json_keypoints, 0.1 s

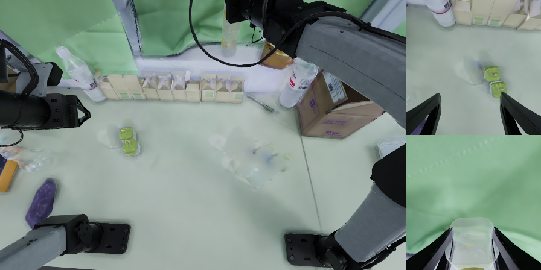R 562 -51 317, 92 33 -22, 34 -94 0, 45. L 266 338 199, 48 4 -87, 10 -99 1, 71. Camera 51 1 548, 45 4 -89, 5 -100 -2
{"right": {"points": [451.7, -90.3, 343.4, 550.8, -20.2, 316.8, 572.8, -81.3, 316.8]}, "left": {"points": [208.1, 332.4, 304.1, 270.7, 292.5, 199.4, 261.6, 382.8, 199.0]}}

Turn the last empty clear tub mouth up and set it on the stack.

{"right": {"points": [452.9, -89.3, 338.3, 552.8, -22.6, 309.8, 572.6, -77.6, 310.2]}, "left": {"points": [208.2, 332.4, 304.0, 270.8, 291.8, 199.3, 261.6, 383.5, 198.8]}}
